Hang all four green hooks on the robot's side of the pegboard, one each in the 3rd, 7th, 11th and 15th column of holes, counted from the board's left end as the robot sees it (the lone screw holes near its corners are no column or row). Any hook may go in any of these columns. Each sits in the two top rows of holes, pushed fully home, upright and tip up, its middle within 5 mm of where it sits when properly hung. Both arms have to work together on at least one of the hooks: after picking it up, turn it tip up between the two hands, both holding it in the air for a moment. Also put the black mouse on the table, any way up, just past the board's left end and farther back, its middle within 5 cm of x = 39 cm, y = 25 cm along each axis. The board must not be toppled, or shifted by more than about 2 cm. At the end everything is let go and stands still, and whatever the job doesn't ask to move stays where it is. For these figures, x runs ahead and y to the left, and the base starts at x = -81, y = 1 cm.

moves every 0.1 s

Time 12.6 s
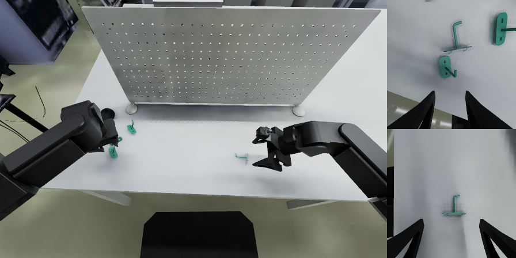C560 R548631304443582509516500599075e618583240 L429631310497600497590503543041e389573254

R504501501 L496497502
R504501501 L498498501
R503501501
R502501501
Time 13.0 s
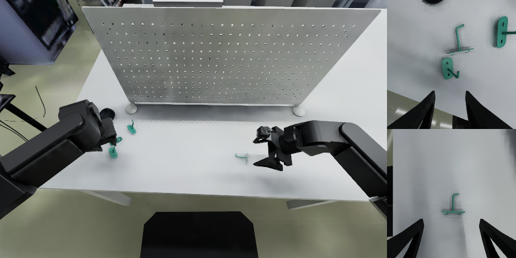C560 R549632305444582509516500599075e618582241 L428631310497600498590504543041e389573254

hold
hold
hold
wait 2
R498507501 L500507501500499500500
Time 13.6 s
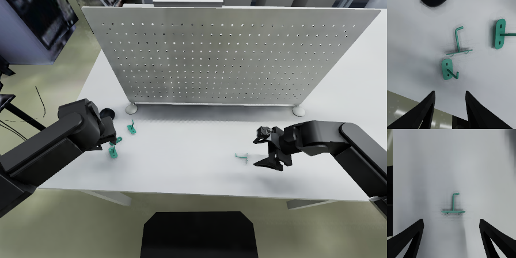C560 R549632305443582509516500599075e618583241 L428630311497600499590503543041e389573254

R497513501 L500514503500497500500
R494521502500501499500 L500523504499494499500
R489524501 L503529505498493499500e511509507
R485522500 L505530499498495499500e509507506
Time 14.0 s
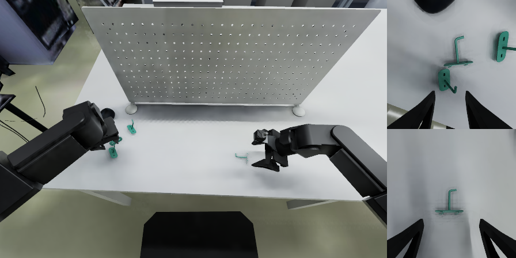C560 R549639306445583510516499599075e616584241 L428637313498600500587502549041e391574255

R488520499 L501525497
R493515499499500500485 L503517500499499499495
R492511499500500501485 L506515498498498498495
R492506500500500501492 L505511498e504502504
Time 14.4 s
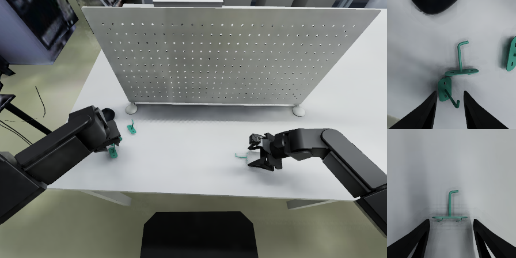C560 R548644306445583510516499599059e614586242 L427641314498600500587502550036e392575256

R493504499 L505511496e502500504
R494502499 L501507497
R494501499 L499503501
R494501499 L499503500
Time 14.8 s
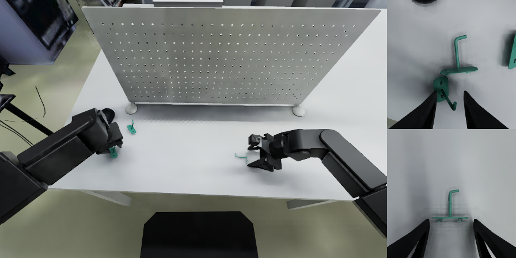C560 R548645306446583509517500599059e613587242 L429642313499600499587502549036e392575256

R494501499 L499504499
R494500499 L499504499
R497501499 L500503499
L501502499
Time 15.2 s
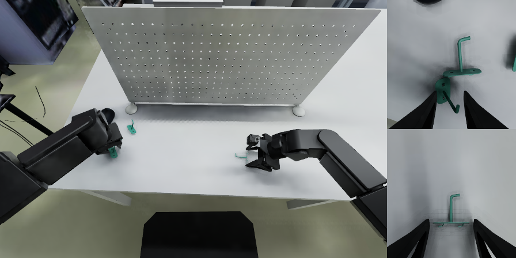C560 R546645306445583509516500599059e613587242 L428643313498600499587502550036e392575256

L501501499
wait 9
R500500500500500500475 L501501500500500500463
R500500500500500500475 L501501500500500500463
R500500500500500500486 L501501500500501500478
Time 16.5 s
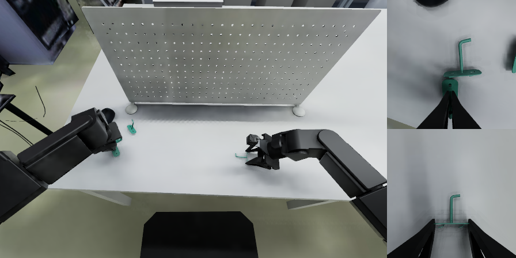C560 R546645306445583509516500599044e613587242 L428643313497600499586503551003e392575256

R500500500500500500491
R500500500500500500491
R500500500500500500491
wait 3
R500495500
R500491500
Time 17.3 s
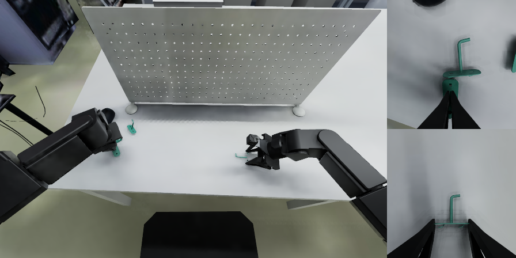C560 R546645306445583509517501599044e613587242 L428643313498600499587503550003e392575256

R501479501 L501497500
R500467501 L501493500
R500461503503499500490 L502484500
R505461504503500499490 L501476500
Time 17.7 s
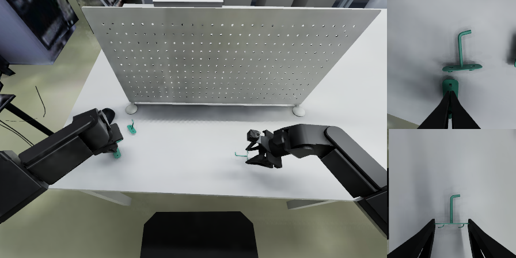C560 R544635304444583506517504599044e614586242 L430642312498600496586503550003e392574257

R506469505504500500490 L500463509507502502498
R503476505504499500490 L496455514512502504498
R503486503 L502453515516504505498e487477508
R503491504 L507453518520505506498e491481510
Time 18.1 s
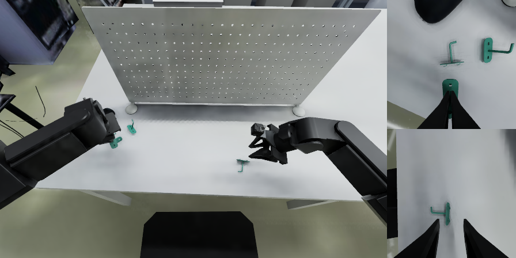C560 R544629305444582508516502599032e616584242 L430628317492599513587501549003e389569260

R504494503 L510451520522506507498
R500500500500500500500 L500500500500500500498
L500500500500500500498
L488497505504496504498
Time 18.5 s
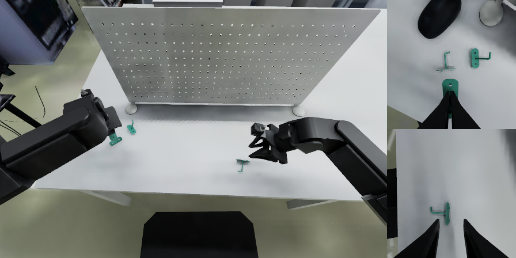C560 R544629305444582508516502599032e616584242 L431623320487596523588501548003e389568262

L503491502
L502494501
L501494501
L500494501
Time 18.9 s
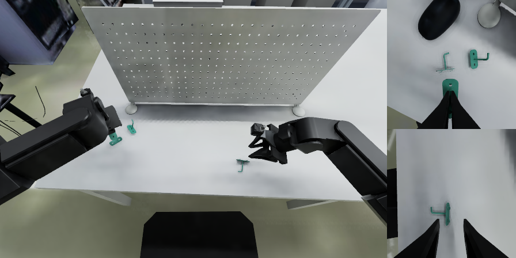C560 R544629305444582508516502599032e616584242 L431623320487596524588500548003e389568262

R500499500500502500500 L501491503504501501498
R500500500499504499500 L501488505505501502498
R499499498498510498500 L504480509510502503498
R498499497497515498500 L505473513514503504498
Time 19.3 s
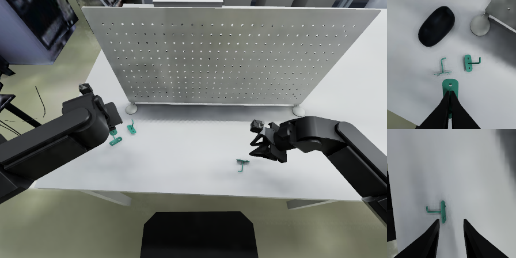C560 R546629306449585512528503596032e616585240 L432617323484593533589499546003e389567263

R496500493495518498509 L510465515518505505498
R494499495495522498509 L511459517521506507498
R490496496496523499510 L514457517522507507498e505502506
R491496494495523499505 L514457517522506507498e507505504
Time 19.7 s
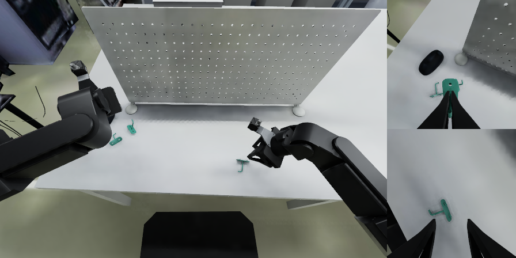C560 R546630305459589519557508582043e611590232 L435600331476575562592497539001e390566267

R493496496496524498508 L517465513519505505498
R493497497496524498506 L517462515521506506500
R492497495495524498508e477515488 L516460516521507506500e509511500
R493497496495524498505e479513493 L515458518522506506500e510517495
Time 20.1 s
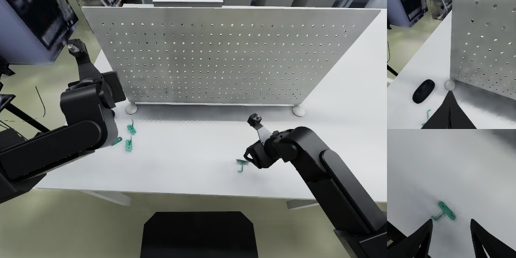C560 R546630304474593525583509555052e602597227 L441583339476549584595496530000e393567269

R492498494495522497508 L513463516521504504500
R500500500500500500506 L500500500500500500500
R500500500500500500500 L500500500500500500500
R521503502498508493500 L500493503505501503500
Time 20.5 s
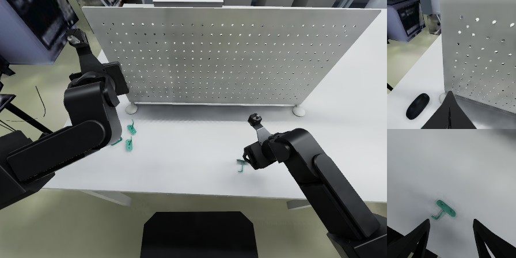C560 R547630304481595526589506545058e599598226 L443577341478539589596496526000e395570268

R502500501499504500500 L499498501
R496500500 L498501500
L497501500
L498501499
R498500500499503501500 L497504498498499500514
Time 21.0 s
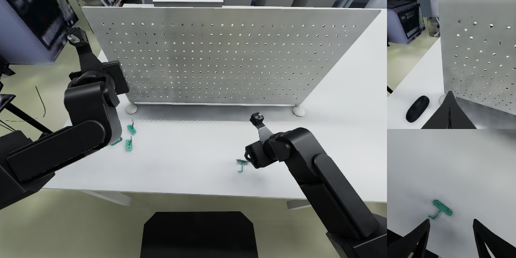C560 R547630304482595525590506543058e598599226 L444577341478538590597496526000e395571268

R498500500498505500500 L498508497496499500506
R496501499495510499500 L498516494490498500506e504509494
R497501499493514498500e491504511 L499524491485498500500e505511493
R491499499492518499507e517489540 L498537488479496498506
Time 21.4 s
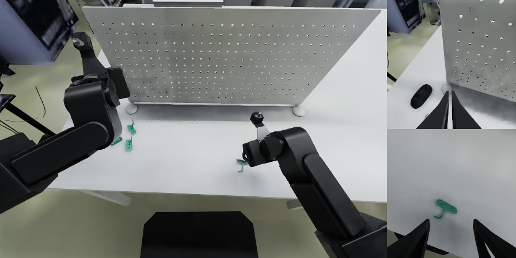C560 R545631303485597520597510524060e596599231 L444584338477553582596500527005e396572267

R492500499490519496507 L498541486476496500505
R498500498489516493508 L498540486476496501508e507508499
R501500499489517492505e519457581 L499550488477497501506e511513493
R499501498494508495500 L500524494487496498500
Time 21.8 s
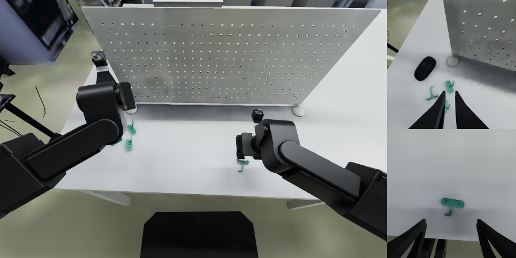C560 R542630303493599510600507497068e606586260 L444599333475575561595508530013e398572269

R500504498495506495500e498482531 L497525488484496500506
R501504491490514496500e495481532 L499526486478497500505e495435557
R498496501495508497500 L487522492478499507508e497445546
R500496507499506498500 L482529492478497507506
